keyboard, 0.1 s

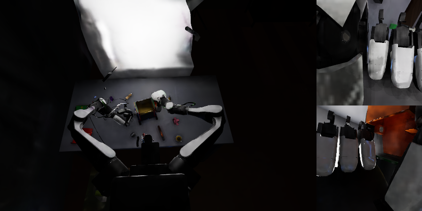R -4 1131 621, -55 82 -17, 31 1 -95, 62, tips 37 118 72, 41 30 80, 24 76 9, 40 74 -4, 55 73 -17. L -179 1151 570, 43 71 56, 48 35 -81, 0, tips 34 -83 67, 32 -56 70, 19 -71 12, 33 -72 -1, 47 -71 -13. Camera 1194, 1 88 48, 100 -1 0

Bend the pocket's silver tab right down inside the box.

R> x43 L> d2 r1 w1
